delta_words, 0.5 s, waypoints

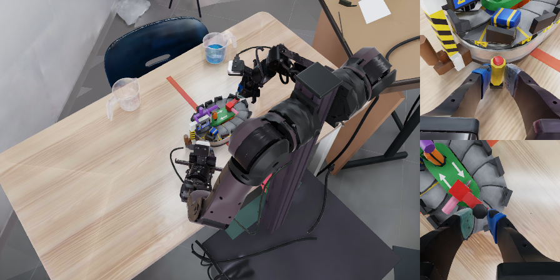R 93 983 795, -51 86 5, 9 -1 100, 14. L -11 1071 642, 20 34 92, 98 0 -21, 14. Camera 1105, 0 85 53, 100 0 0

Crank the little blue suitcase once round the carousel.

R right 9 down 2 near 12 ccw 9 tipright 1 close 14 L right 0 tipaway 0 close 14
